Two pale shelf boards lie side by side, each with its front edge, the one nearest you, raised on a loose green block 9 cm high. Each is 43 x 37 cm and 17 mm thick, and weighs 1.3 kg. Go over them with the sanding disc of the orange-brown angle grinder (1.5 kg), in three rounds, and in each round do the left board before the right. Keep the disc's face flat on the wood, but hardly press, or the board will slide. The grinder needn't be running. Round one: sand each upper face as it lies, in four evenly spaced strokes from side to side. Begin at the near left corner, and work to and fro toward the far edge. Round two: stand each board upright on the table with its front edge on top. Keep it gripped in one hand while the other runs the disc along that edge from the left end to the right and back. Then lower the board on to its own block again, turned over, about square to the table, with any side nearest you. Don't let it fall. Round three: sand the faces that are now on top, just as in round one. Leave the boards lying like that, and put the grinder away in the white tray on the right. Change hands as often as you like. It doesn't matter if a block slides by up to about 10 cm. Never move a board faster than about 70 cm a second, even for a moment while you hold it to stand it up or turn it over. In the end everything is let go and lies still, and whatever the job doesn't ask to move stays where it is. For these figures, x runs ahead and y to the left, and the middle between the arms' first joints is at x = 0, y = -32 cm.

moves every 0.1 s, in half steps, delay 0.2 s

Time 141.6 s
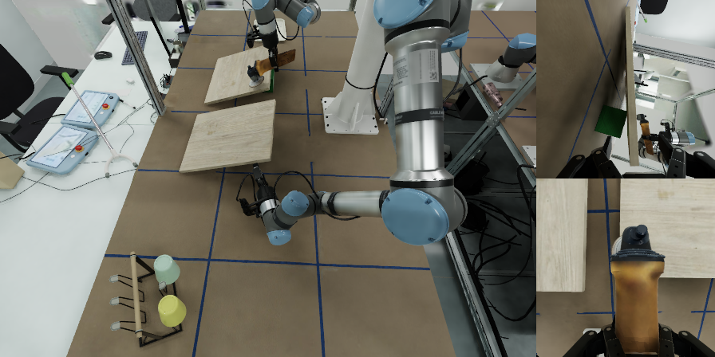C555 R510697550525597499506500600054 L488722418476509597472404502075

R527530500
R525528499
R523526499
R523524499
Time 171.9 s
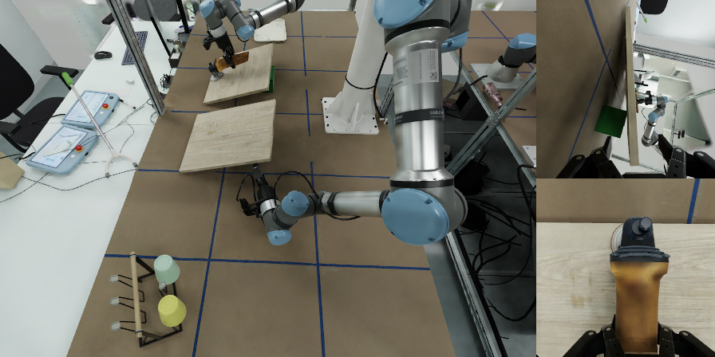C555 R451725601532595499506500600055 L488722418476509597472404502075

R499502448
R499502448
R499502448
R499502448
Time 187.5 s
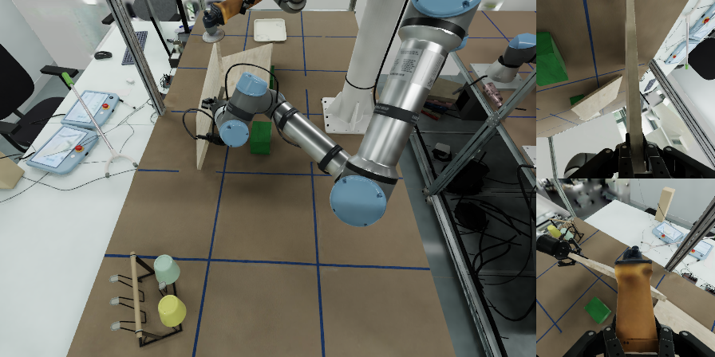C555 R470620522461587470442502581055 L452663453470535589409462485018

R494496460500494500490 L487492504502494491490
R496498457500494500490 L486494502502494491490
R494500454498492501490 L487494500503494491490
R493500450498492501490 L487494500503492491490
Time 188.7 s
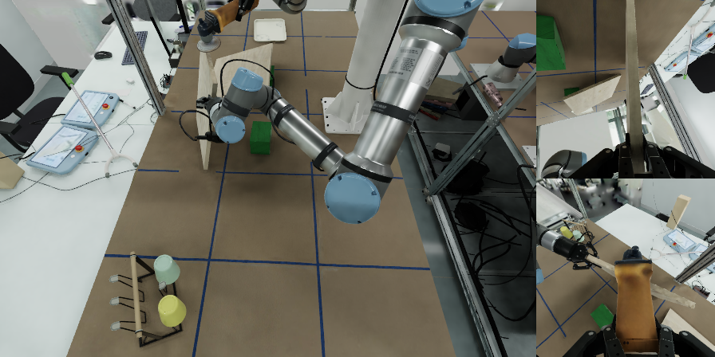C555 R467618506463587467435501576055 L448660453467535588407474475018

R492500446498492501490 L489498499503492491490
R492500446499492502490 L489498497503492491490
R492500446499492502490 L489498497503490491490
R492500446501492502490 L489498497505490490490
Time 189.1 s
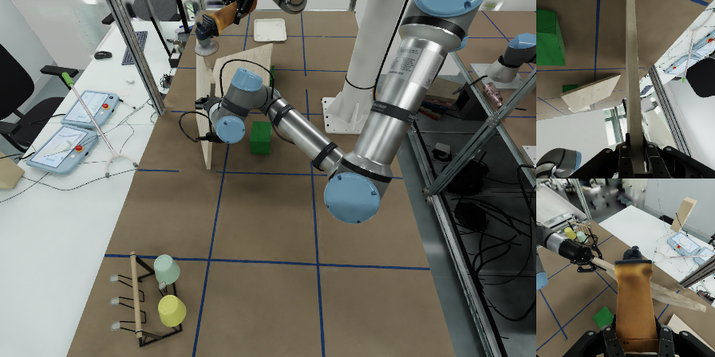C555 R466618500463586465432501574055 L447660453466535587406479472018

R493500448501492502490 L489498497505490490490
R493502448500492500490 L489498499506492492490
R493504448498492501490 L492498500506492492490
R493506448498492501490 L492500500506492492490
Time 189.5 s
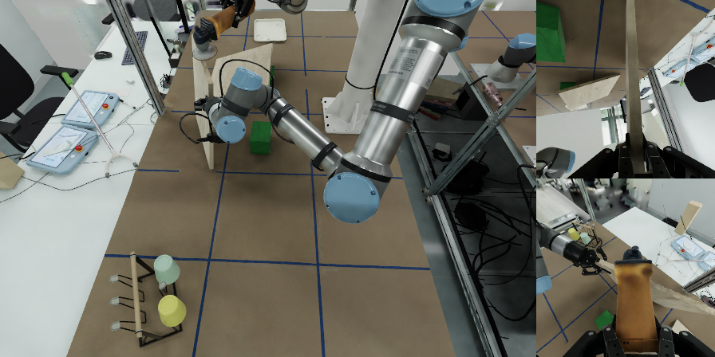C555 R465618494464586464430501572055 L445660452464535587407483468018

R492506446498492501490 L492500500505492490490
R492506446499492502490 L493502498505492490490
R492506446499492502490 L493502498503492491490
R493506448499492502490 L494502500503492491490
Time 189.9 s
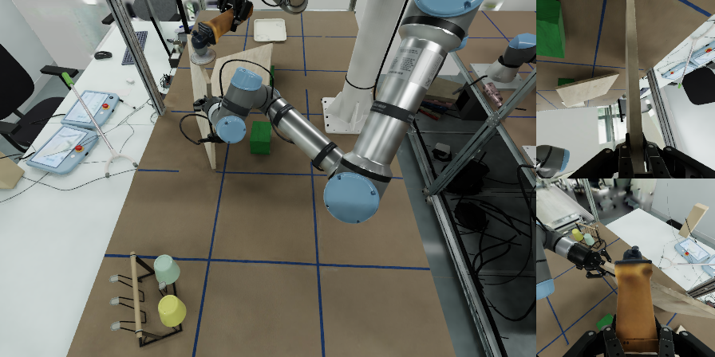C555 R463619489464586462428501570055 L444660452462534586407487464018

R494504458501494502490 L494502500504494493490
R496504459500494500490 L494502502504494493490
R496504459500494500490 L495500504505494494490
R496504457500494500490 L497500503503494495490
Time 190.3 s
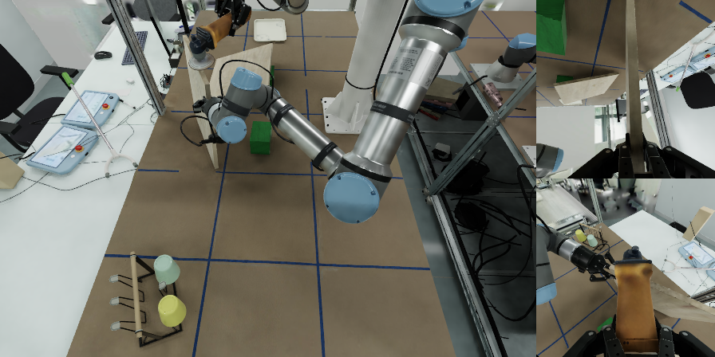C555 R462620483465585461426500568055 L444660451461534585408491461018

R496504457498494501490 L496502501503494495490
R496504459498494501490 L496502501503496495490
R497502463498494501490 L496502501503496495490
R496502466498494501490 L496502501503496495490
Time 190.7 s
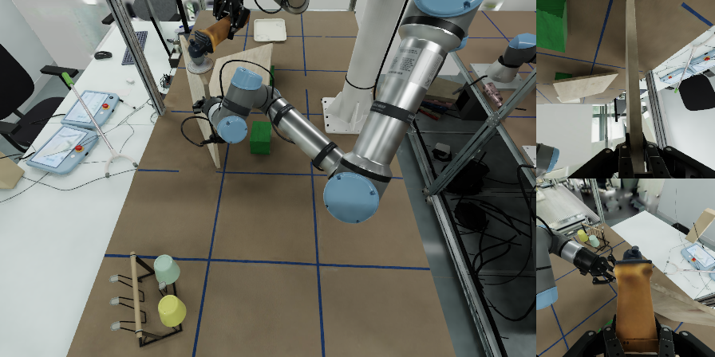C555 R461620479465585460425500566055 L443660451459534585409493459018

R497502468 L496502501503496495490
R498502471 L498502501503496495490
R498502473500496500490 L499502502
R499502475
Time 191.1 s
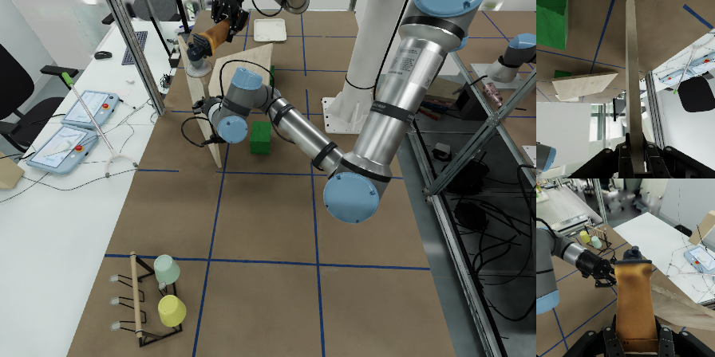C555 R461621475466585459424500565055 L443660451459534585410496457018

R501502481
R501500481 L499500502
R501500483500496500490 L499500502499498498490
R501500483
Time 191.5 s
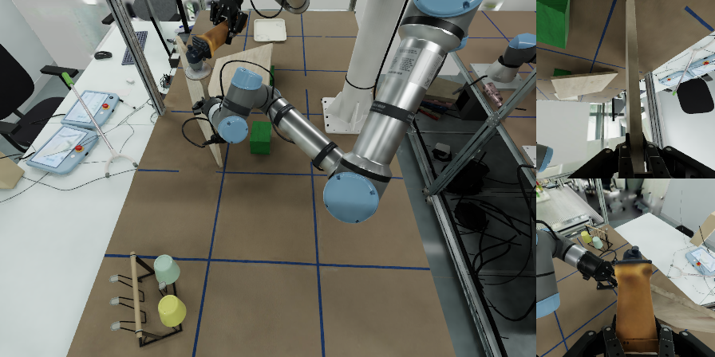C555 R460621473466585459423500564055 L443660451458534584410497456018

R501500483
R502500485
R502498485 L499498498502498499490
R502498487
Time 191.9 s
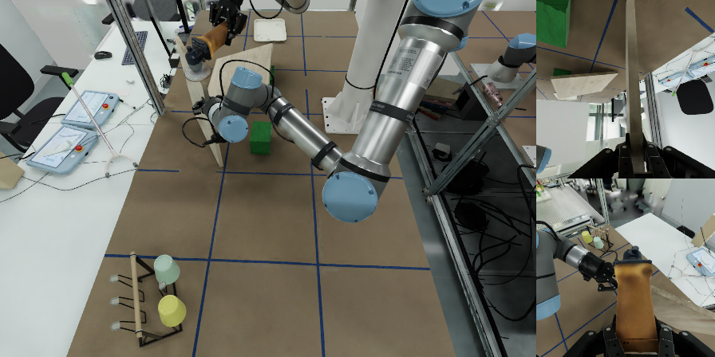C555 R460621472466585459422500563055 L442660451458534584410498456018

R502498487498498501490
R502498487
R500500487
R500500487 L499500498501500498490
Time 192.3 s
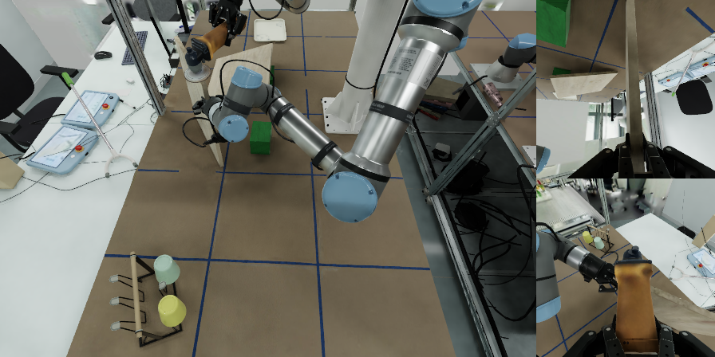C555 R460621471466585459422500563055 L442660451457534584411498455018

R500500487500496500490
R500500487
R500498487
R502498487 L498502499499498498490
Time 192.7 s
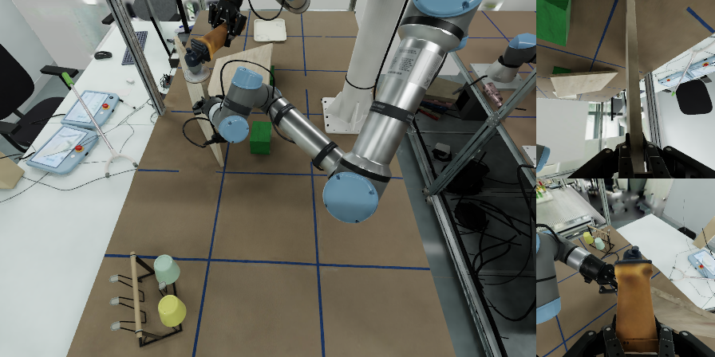C555 R459621470466584458422500562055 L442660451457533584411499455019

R503498489
R502498491
R502498493
R502500493
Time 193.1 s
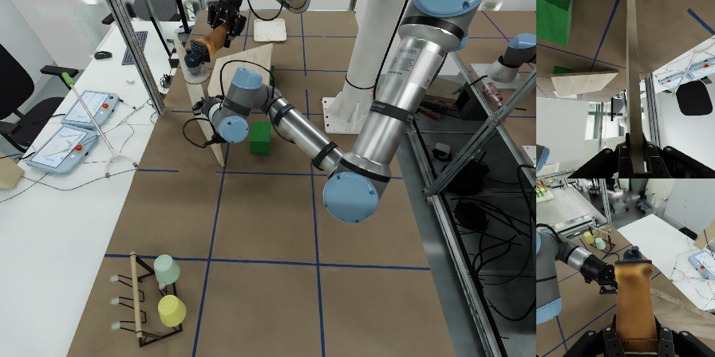C555 R459621469467585458421500562055 L442660451457534584411500455019

R503500495
R503500495
hold
hold
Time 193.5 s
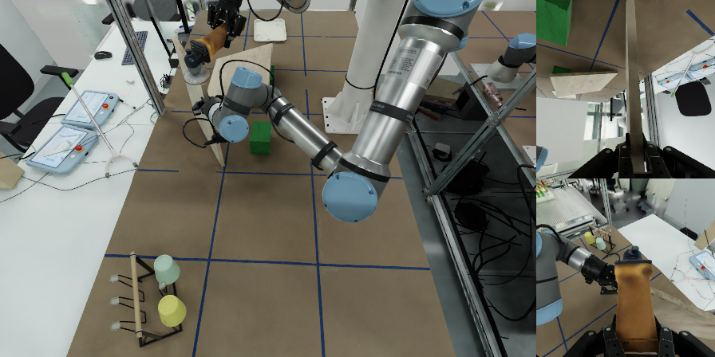C555 R459621468467585458421500561055 L442660450457534584411500454019

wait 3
R497512505499502498490
R497522509
R497528511499504496490
R496536514499504496490
R498536513499504496490
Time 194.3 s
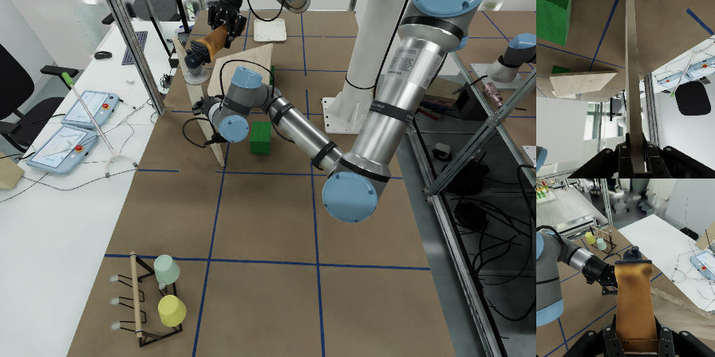C555 R460622468467585458421500562055 L442660451457534584411500454018

R501536510
R503538510
R505536509
R503534510
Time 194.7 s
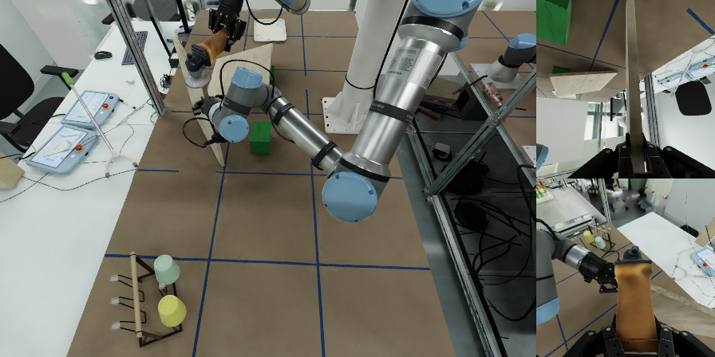C555 R460626469468585458422502563055 L442660451457534584411500454018

R503532511
R503530511
R505528511
R505530511
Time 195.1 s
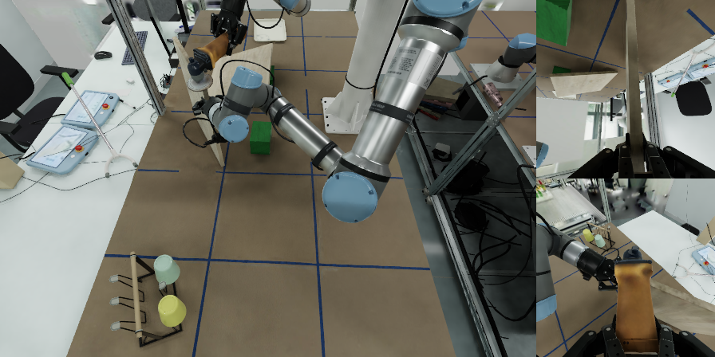C555 R460629470468585457422502563055 L442660451457534584411500454018

R498524520
R490520530
R484514538
R478512546
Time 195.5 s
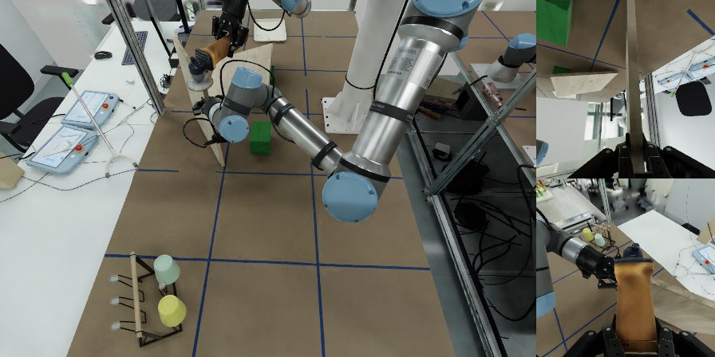C555 R461631471468585457422502563055 L442660451457534584411500454018

R473508550
R474506552
R474506552
R474506552
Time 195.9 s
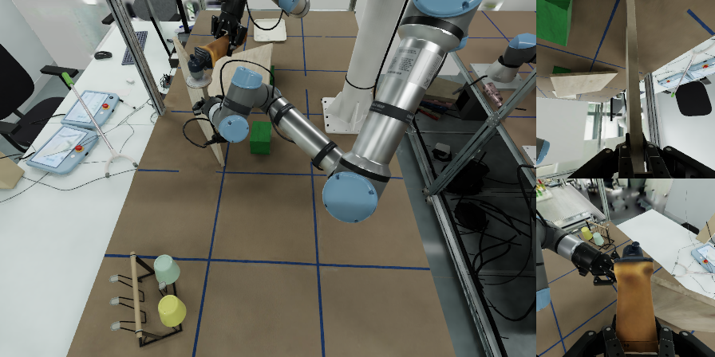C555 R459632475468585457422502563055 L442660451457534584411500454018

R479506542
R479506542
R477506542
R476506547
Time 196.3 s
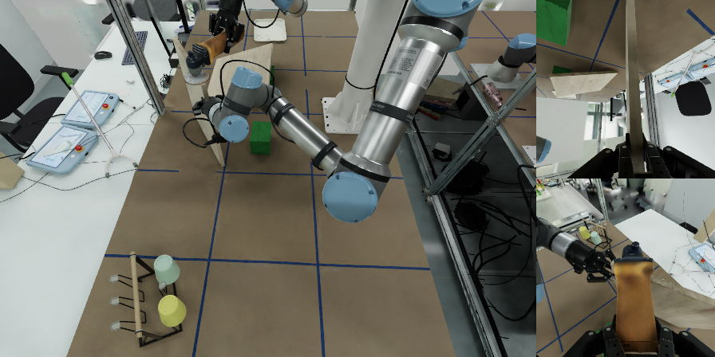C555 R456632480468585457422502563055 L442660451457534584411500454018

R475506549
R474504552502502499490
R474504552
R474504552
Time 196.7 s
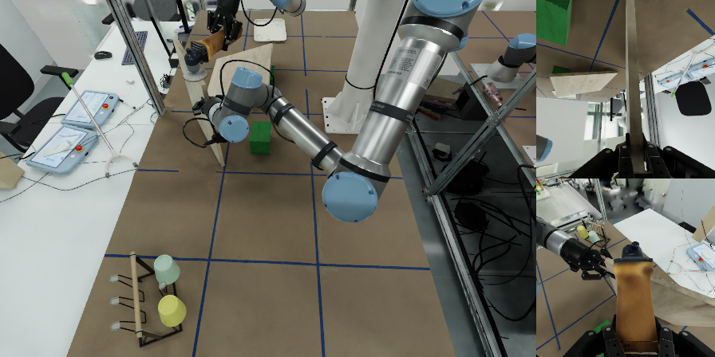C555 R454633485468585457422502563055 L442660451457534584411500454018

R474506552
R479506542
R479506542
R477506542
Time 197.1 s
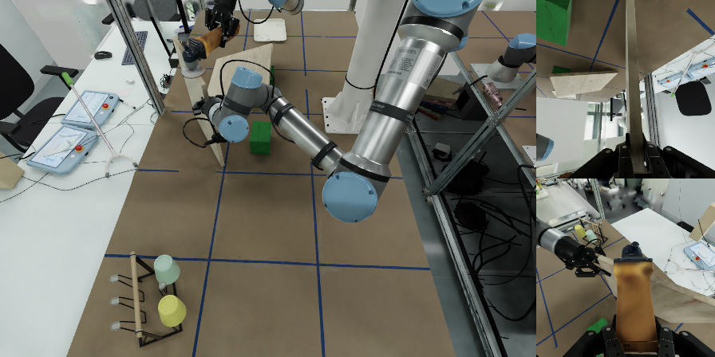C555 R452633490468585458422502563055 L442660451457534584411500454018

R476504547
R475504549
R474504552
R474504552502500499490
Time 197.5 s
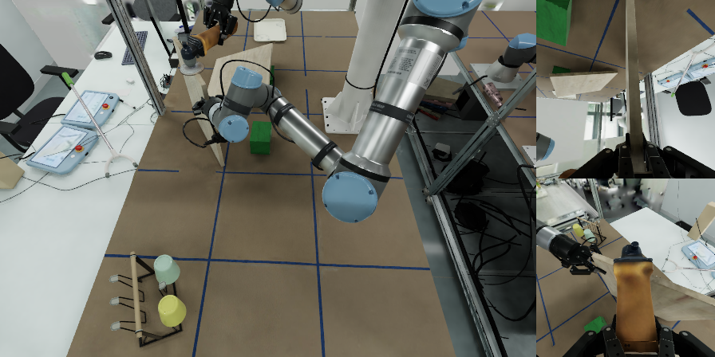C555 R449633494468585458422502563055 L442660451457534584411500454018

R474504552
R474504552
R479504542
R479504542
